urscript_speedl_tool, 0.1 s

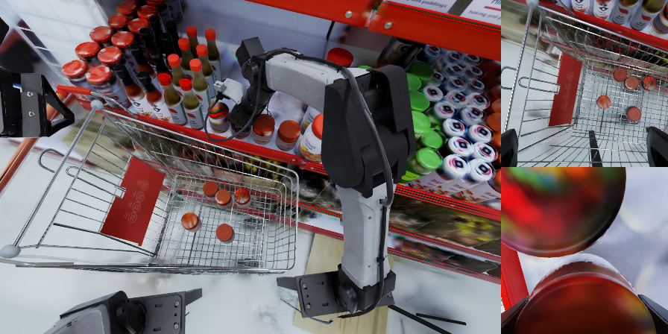R -2 520 415, -29 94 18, 48 -2 88, 66. L -282 242 189, -4 87 49, 100 1 7, 87. Camera 562, 5 89 45, 100 -5 0

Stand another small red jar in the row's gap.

speedl(in_tool([-0.003, -0.014, -0.016, -0.03, -0.07, 0.07]), a=5) # right
rq_move(15) # right
speedl(in_tool([0.000, 0.000, 0.000, 0.00, 0.00, 0.00]), a=5) # left
rq_move(30) # left
